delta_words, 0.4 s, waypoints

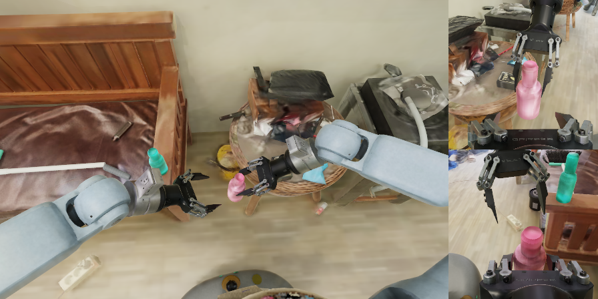R 38 689 266, -76 65 -11, -14 0 99, 52. L -29 667 242, 70 65 31, 40 0 -92, 86. Camera 939, 0 87 49, 100 0 0

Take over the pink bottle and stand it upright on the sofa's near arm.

R right 0 tipaway 0 close 41 L right 6 down 2 tipaway 0 open 1
